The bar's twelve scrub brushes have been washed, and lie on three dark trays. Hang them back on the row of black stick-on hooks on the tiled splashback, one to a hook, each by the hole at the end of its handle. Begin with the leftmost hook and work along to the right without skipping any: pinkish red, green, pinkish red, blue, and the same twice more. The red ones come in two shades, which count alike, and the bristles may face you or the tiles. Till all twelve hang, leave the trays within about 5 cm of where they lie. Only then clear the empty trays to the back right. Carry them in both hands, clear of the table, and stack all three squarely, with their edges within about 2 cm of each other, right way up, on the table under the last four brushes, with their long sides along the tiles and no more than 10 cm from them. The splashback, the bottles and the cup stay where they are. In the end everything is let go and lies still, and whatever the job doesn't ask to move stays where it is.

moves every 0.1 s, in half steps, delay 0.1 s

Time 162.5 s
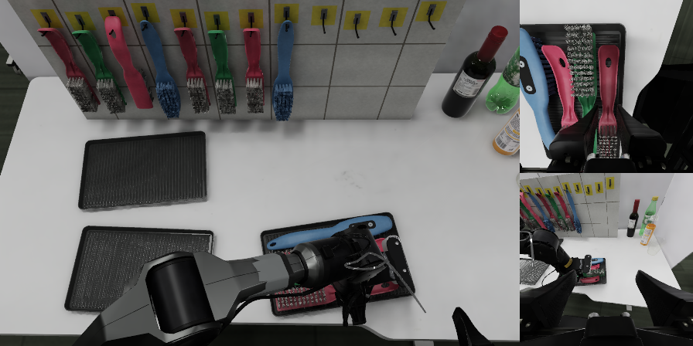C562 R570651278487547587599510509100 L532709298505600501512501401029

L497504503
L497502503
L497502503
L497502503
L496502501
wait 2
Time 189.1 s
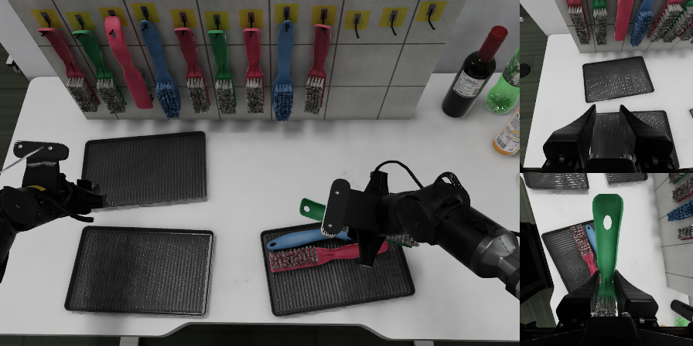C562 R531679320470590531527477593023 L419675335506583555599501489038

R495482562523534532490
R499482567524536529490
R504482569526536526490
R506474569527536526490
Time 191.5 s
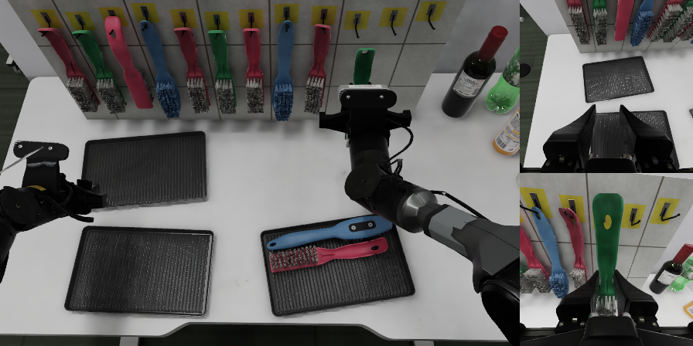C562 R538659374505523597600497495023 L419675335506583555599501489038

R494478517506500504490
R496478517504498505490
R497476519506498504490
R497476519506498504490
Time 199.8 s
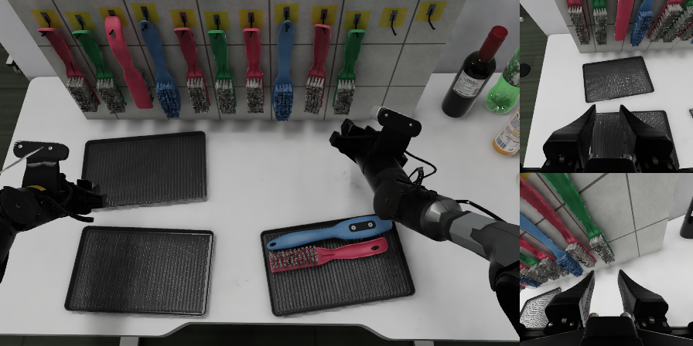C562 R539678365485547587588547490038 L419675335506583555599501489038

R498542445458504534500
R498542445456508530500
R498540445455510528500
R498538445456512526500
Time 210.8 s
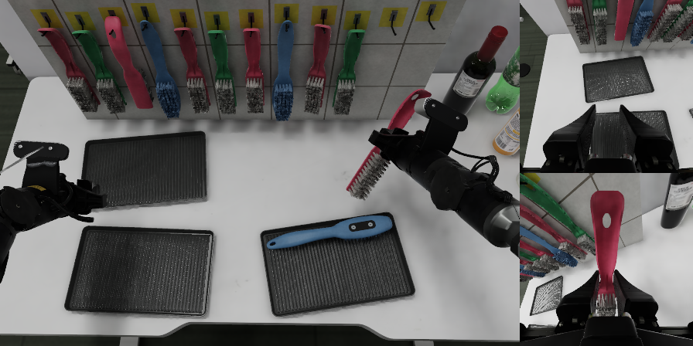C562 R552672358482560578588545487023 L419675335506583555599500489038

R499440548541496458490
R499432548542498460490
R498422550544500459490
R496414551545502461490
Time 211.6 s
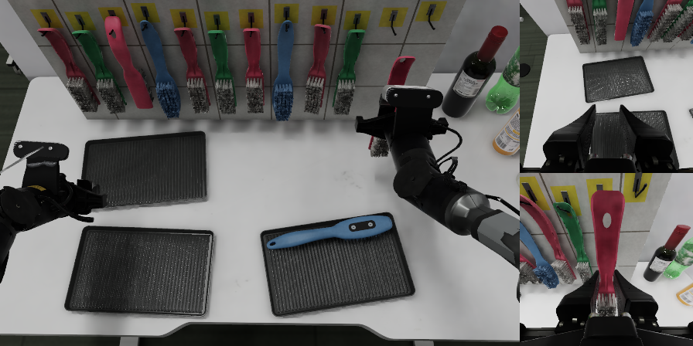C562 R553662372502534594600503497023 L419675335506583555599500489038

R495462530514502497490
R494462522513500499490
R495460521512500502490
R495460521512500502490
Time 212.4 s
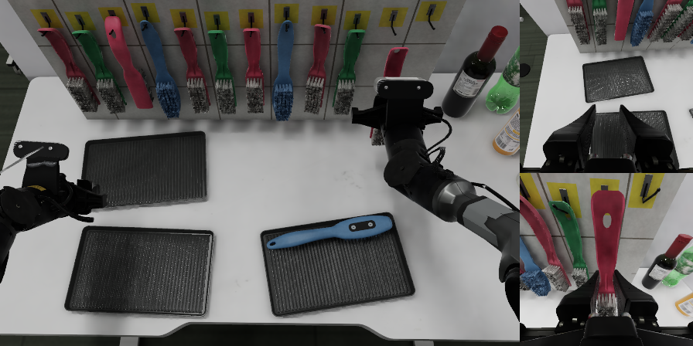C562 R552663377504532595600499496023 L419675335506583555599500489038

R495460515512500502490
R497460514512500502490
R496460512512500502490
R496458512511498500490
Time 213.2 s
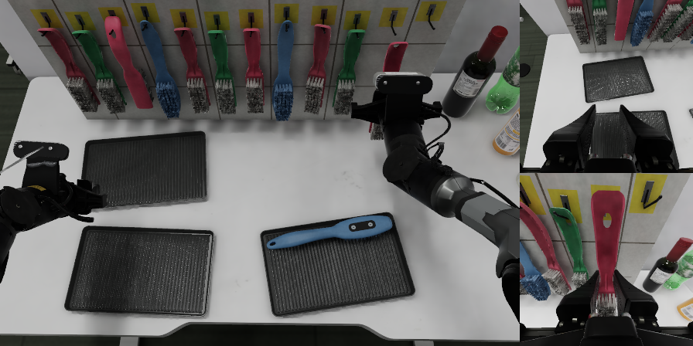C562 R552661379504530595600499496023 L419675335506583555599500489038

R500480500
R500490500
hold
hold
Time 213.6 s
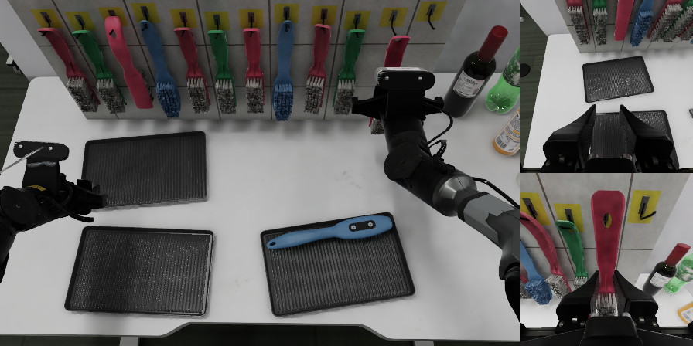C562 R552658379504527596600500496023 L419675335506583555599500489038

hold
R501500504
R502500506
R501502508
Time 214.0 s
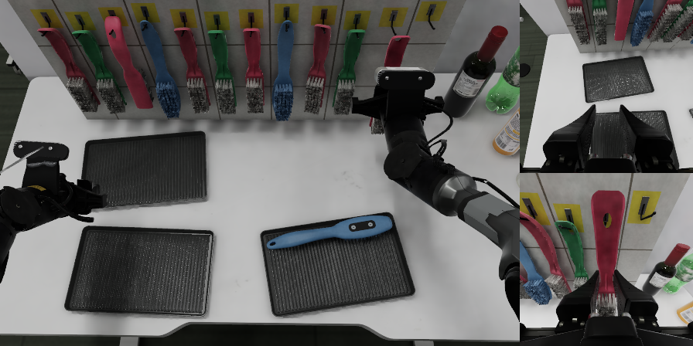C562 R552658379504527596600499496023 L419675335506583555599500489038

R499508509
R499510509
R500514511
R502516510
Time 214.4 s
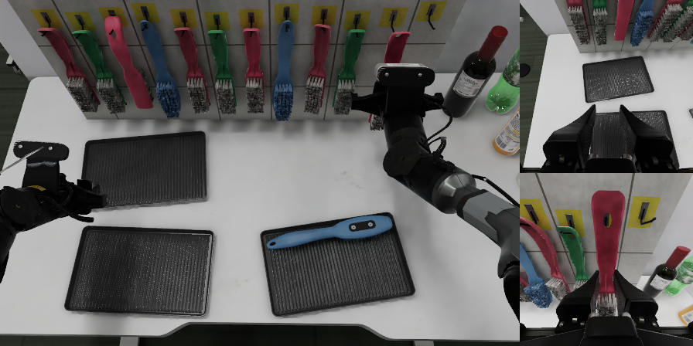C562 R551657380504526596600500496023 L419675335506583555599500489038

R502516510
R502516510
R499516509498500501490
R500518511
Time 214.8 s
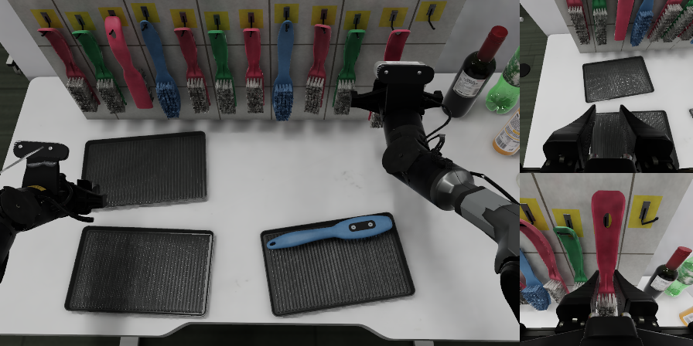C562 R552657382504526597600500496023 L419675335506583555599500489038

R501518513
R501518519497502499490
R501518523
R500518517
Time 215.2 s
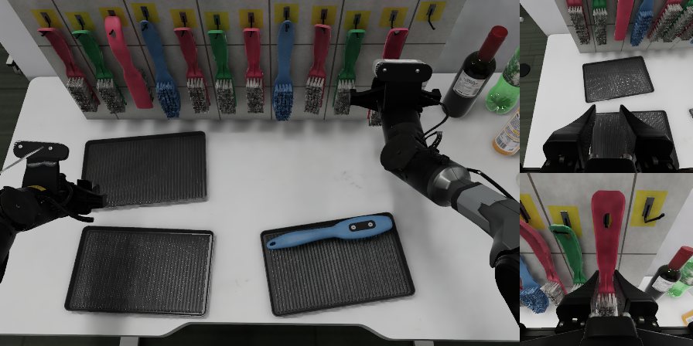C562 R551658384505526597600500495023 L419675335506583555599500489038

R503518514
R504518516498502501490
R502520516
R502522516
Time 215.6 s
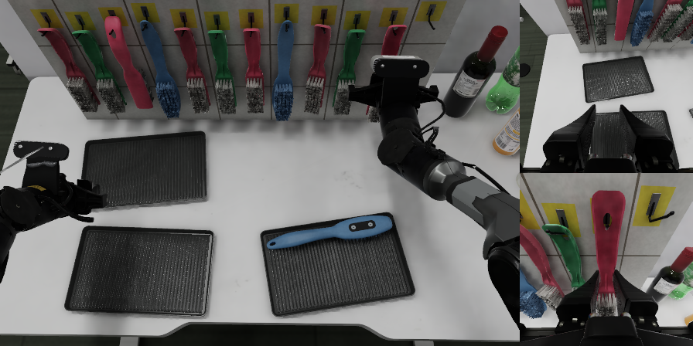C562 R551659386505526597600500495023 L419675335506583555599500489038

R502520516
R503516512
R503514507
R501512504
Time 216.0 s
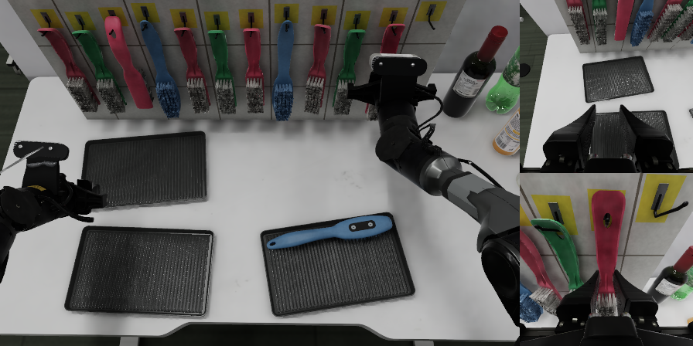C562 R552660388506526596600500494023 L419675335506583555599500489038

R501510502
R501510502
R501510502
R501510502
R501508502
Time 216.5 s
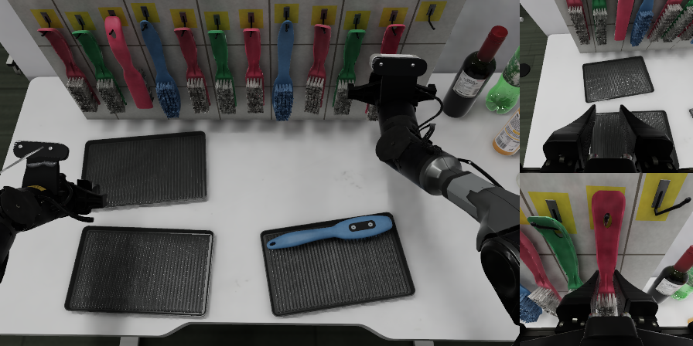C562 R552661388506526596600500494023 L419675335506583555599500489038

R500504500
hold
hold
hold
R498500501500500500516
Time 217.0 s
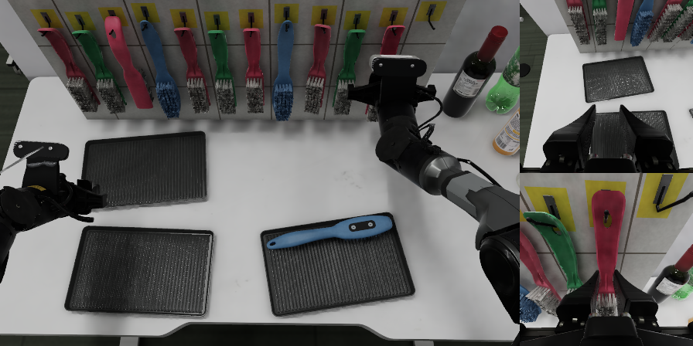C562 R552662388506526596600500494023 L419675335506583555599500489038

R500500500500500500516
R500500500500500500513
hold
hold
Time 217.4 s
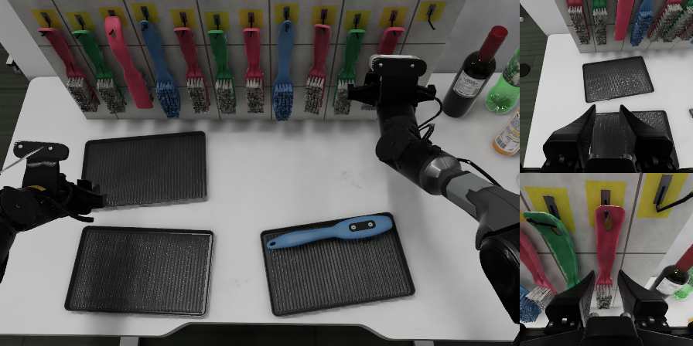C562 R552662388506526596600500494038 L419675335506583555599500489038

hold
hold
R497500477
R496500457
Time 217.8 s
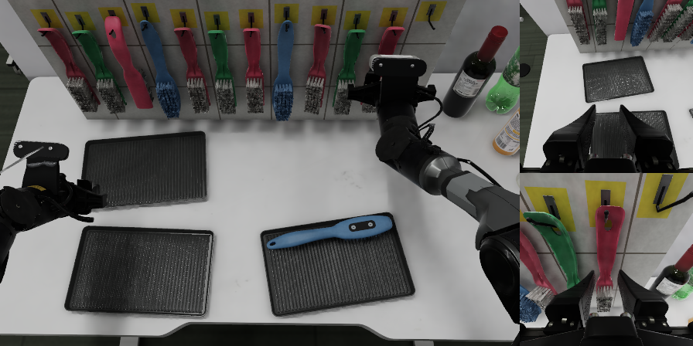C562 R552662388506526596600500494038 L419675335506583555599500489038

R489506433496494495500
R478512423494486490500
R468520431488476481500
R465528443484468476500
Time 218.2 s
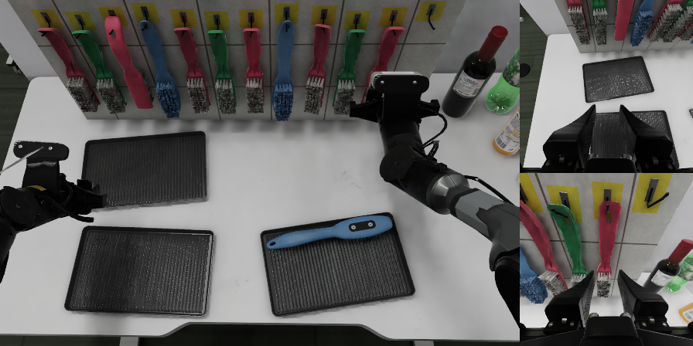C562 R551663379504529596600497497038 L419675335506583555599500489038

R462534453479464474500
R462542457474460472500
R465544456472462472500
R471544453470462473500
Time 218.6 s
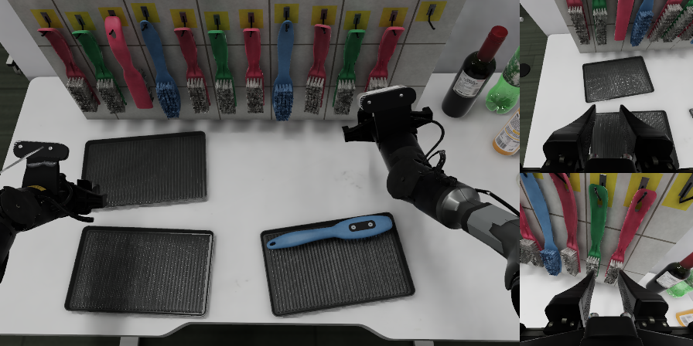C562 R545666372490538592597485517038 L419675335506583555599500489038

R474542450468462474500
R475540448469462476500
R472536445470462478500
R470532445469462480500
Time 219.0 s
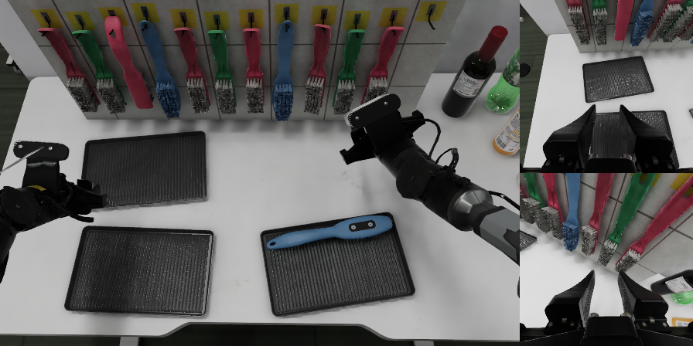C562 R541672365478554581588476540038 L419675335506583555599500489038

R470530445469462480500
R470530447469462480500
R476528449471462477500
R478530449472460479500
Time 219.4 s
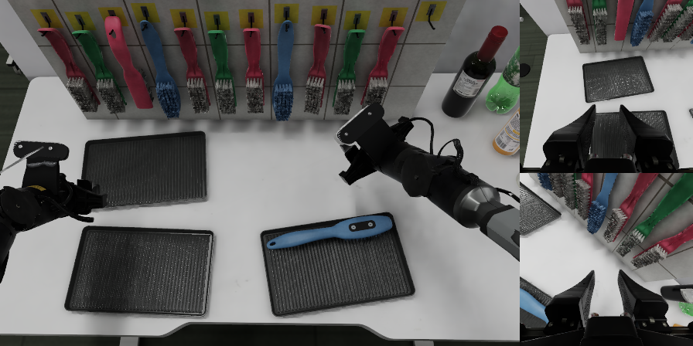C562 R536677357469569565574475562038 L419675335506583555599500489038

R478530449474460478500
R479534448473460476500
R482536449473460474500
R484536448472460472500
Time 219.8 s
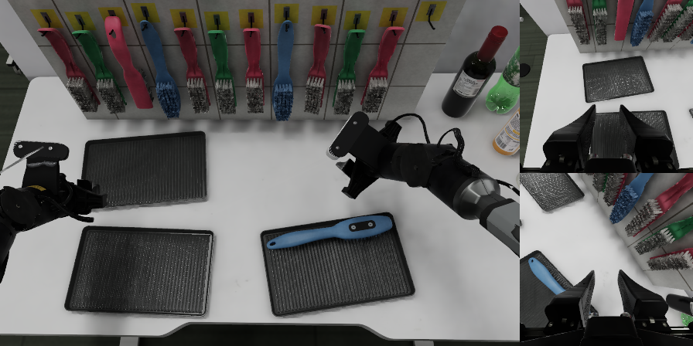C562 R534681350466580549557476579038 L419675335506583555599500489038

R481534445473458470500
R481534445473460470500
R482534443473462470500
R484534442475462469500
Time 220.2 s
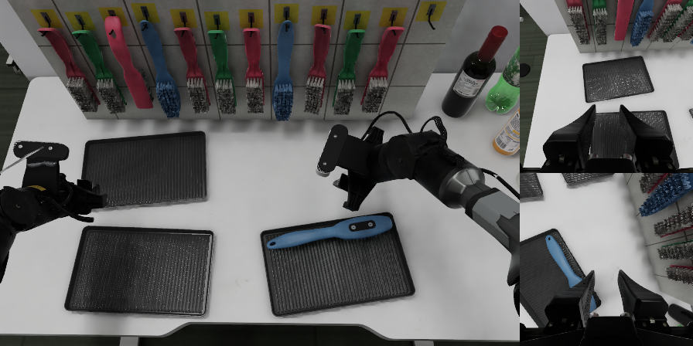C562 R531685343471591531536481591038 L419675335506583555599500489038

R483532440474462467500
R483532440476462466500
R485532439476462466500
R486534437476462466500
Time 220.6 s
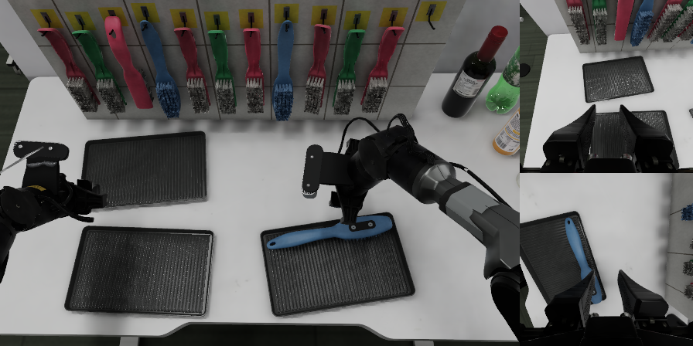C562 R528689335482597515513487598038 L419675335506583555599500489038

R489536440477464470500
R494534446479470474500
R496532457483476479500
R498522467487482484500
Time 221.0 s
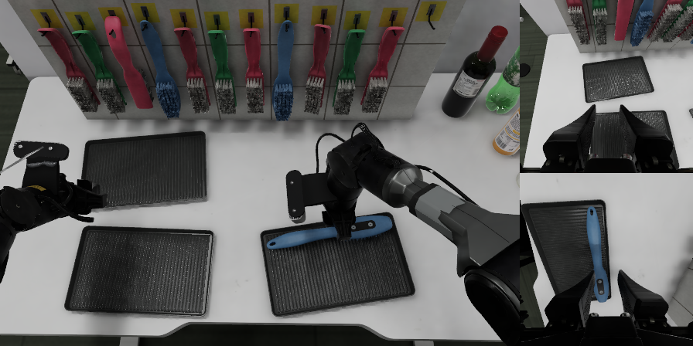C562 R526694328495600504494496600038 L419675335506583555599500489038

R499522477489490489500
R502520484493494494500
R503522486494496496500
R502522488495496498500
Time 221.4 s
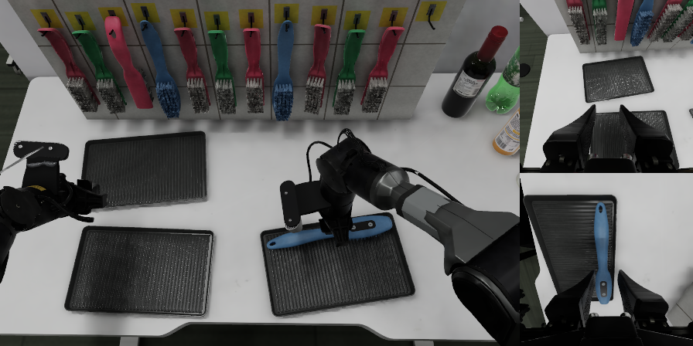C562 R526697326500600500490500599038 L419675335506583555599500489038

R503526486495496498500
R503530486495496498500
R503524486495498498500
R503518486495498498500
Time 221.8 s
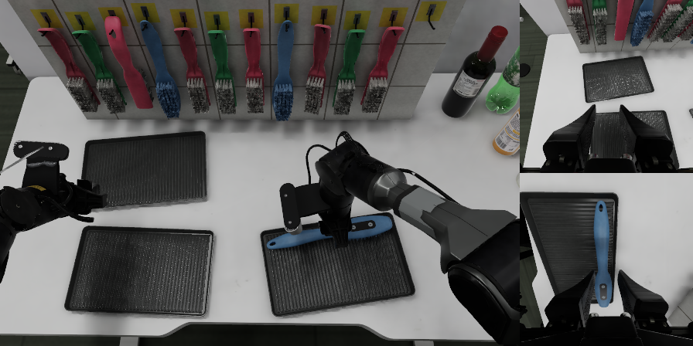C562 R526699326500600500489500599038 L419675335506583555599500489038

R505512485495498498500
R505512485495498498500
R505512485495498498500
R503510486
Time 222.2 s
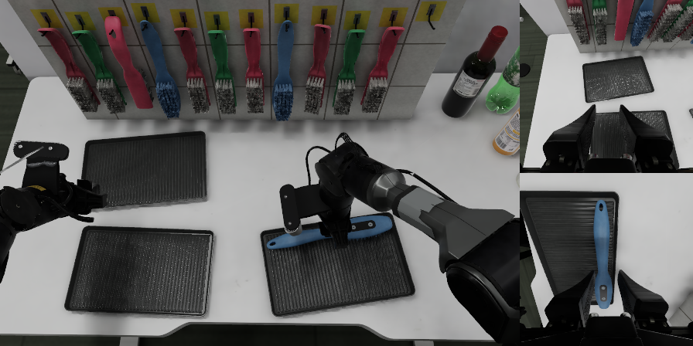C562 R526700326500600500489500599038 L419675335506583555599500489038

R502508488
R501506491
R500502494
hold
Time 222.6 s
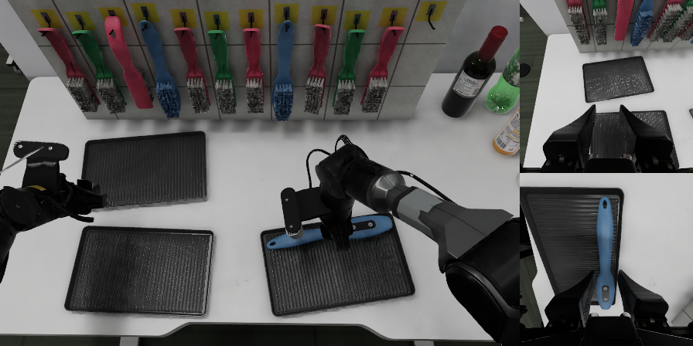C562 R527701325501600499488502599038 L419675335506583555599500489038

hold
hold
R495512498
R490522497
R490522497
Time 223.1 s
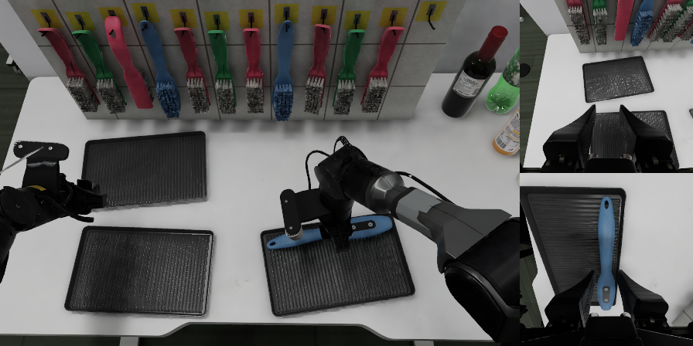C562 R526702324501600498487502599038 L419675335506583555599500489038

R492520501
R497518503
R497516503
R499516503
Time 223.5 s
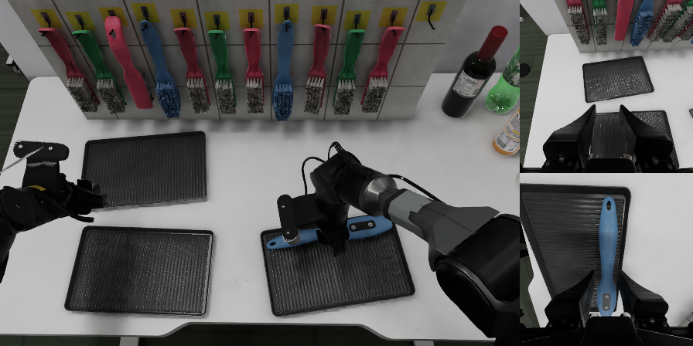C562 R525705324501600498486503599038 L419675335506583555599500489038

R499516503
R499512503
R500512504
R501512504
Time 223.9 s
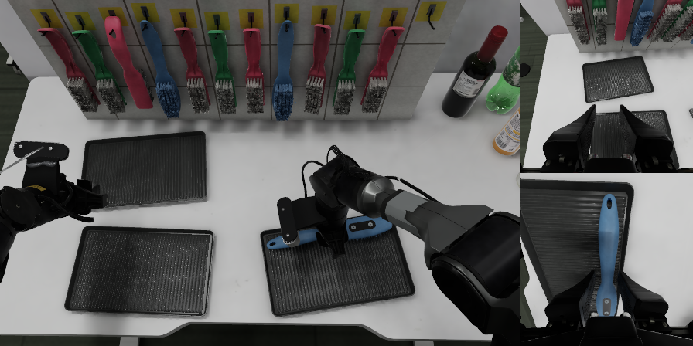C562 R525708324501600497486503599038 L419675335506583555599500489038

R501510504
R501506504
R501502504
R501500504
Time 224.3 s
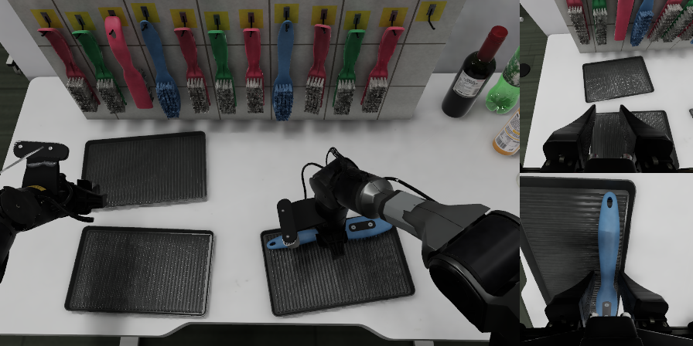C562 R525709324501600497486503599038 L419675335506583555599500489038

R501500504
R501500504
hold
hold
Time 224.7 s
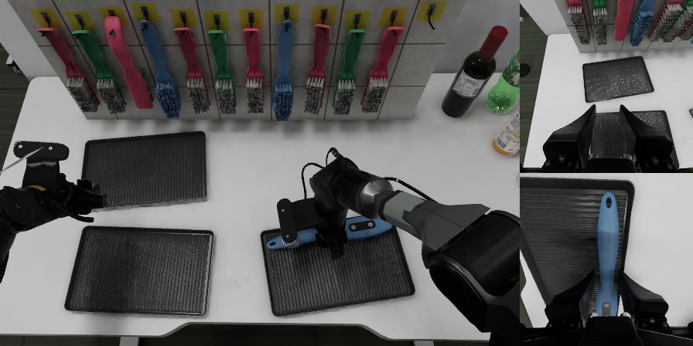C562 R525709324501600498487502599038 L419675335506583555599500489038

R500500500500502500462
R500500500500500500462
R500500500500500500478
R500500500500500500478
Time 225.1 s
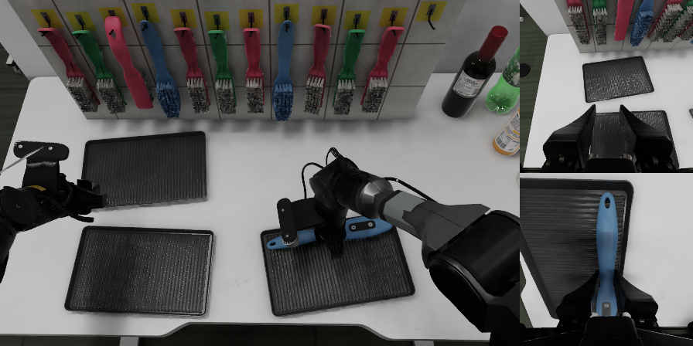C562 R525709324501600498487502599022 L419675335506583555599500489038

R500500500499500498478
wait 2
R504458511507508506490
R506416521511516513490
R512394530519524521490
R517394532521530526490
R519408531522532528490
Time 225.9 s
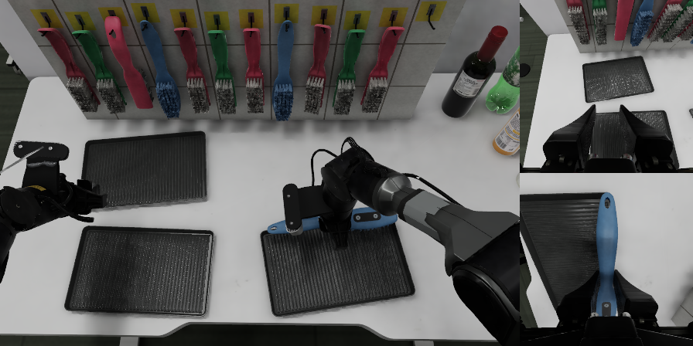C562 R526699328494600506496494600022 L419675335506583555599500489038

R520422529522532528490
R520434533524532527490
R519440538526532528490
R520450539528532528490
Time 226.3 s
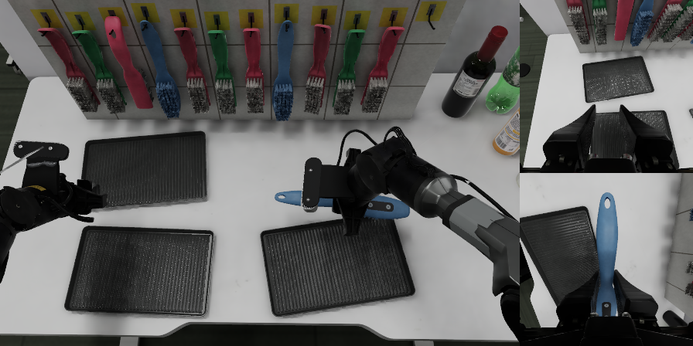C562 R530687332483597519515483597022 L419675335506583555599500489038

R521458541528534528490
R521466543527534526490
R524472544529536525490
R524472544531536524490
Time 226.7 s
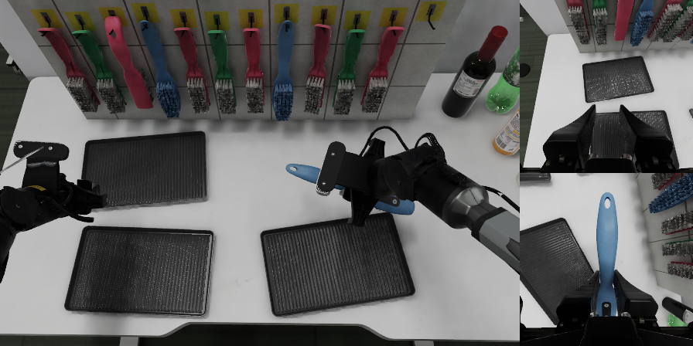C562 R534683338476590536535474590022 L419675335506583555599500489038

R527472545531534524490
R527466547533534524490
R530462548533532524490
R531456546536532525490
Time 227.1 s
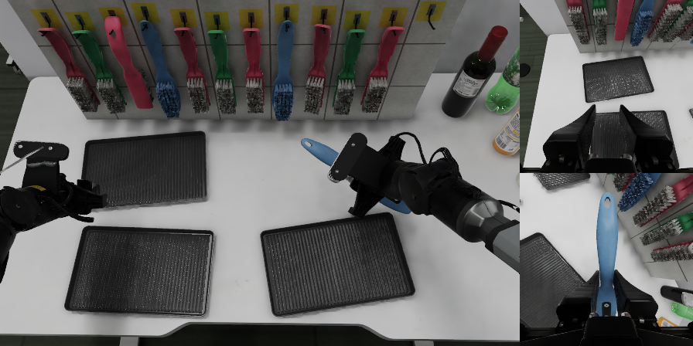C562 R538681344474581553556468576022 L419675335506583555599500489038

R533452545536530525490
R532448543536530527490
R535444544536526531490
R521454531529520519490
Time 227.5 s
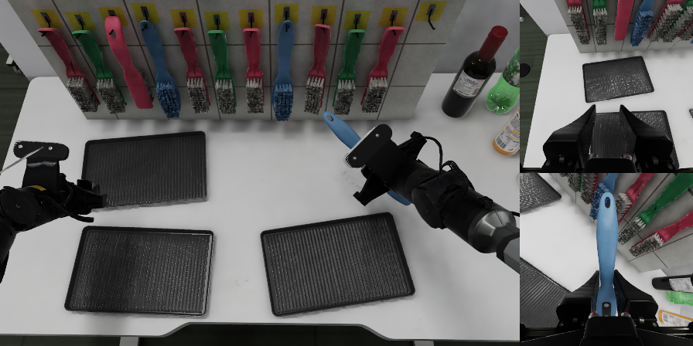C562 R543677350475568569573466559022 L419675335506583555599500489038

R521456531528522517490
R526456533531526518490
R536454537535532523490
R541454540536532527490
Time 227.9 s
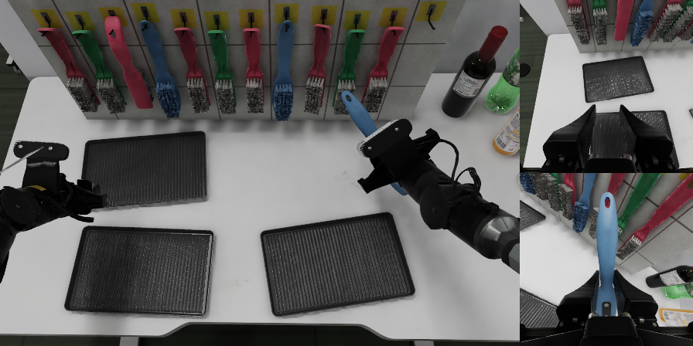C562 R547673355478555580584468545022 L419675335506583555599500489038

R541456540534530527490
R543458539533528530490
R543456537533526530490
R543454537533526530490
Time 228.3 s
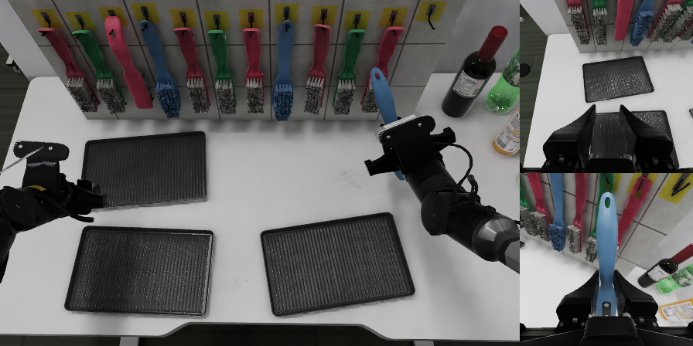C562 R553668361486538591594477524022 L419675335506583555599500489038

R546450534533526528490
R549448532534528527490
R549450532533526528490
R547456533529524525490
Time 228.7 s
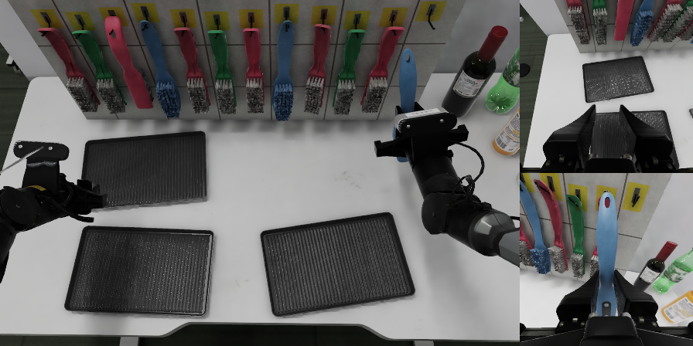C562 R560663366495522597599489508022 L419675335506583555599500489038

R540458531525520520490
R527462524520514513490
R516470524516508507490
R510476524512504502490
